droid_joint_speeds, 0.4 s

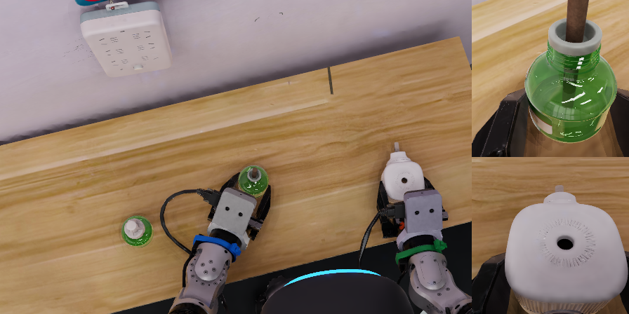R joints -8 -40 61 29 51 -35 -25, 266 -199 33, 91 3 -41, 7 -100 7, 59. L joints -16 0 -22 57 -3 -30 -6, 282 32 19, 83 -43 -37, -45 -89 1, 46. Camera 70 68 1067, 24 -1 -97, -6 -100 0

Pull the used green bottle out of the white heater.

[-0.01, 0.04, 0.00, 0.06, 0.00, -0.02, 0.02, 0.50, -0.06, -0.02, 0.00, 0.17, -0.02, -0.10, 0.01, 0.62]
